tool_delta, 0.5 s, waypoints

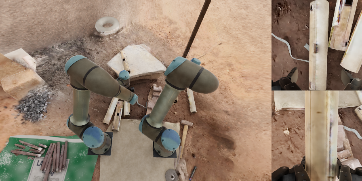R 351 1100 646, -38 88 -29, -89 -26 38, 54. L -81 1150 630, -1 100 4, -100 0 -3, 87. Camera 1287, 0 87 50, 100 -1 0

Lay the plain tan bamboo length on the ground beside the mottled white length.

R424387534536458466461 L500500500500500500500
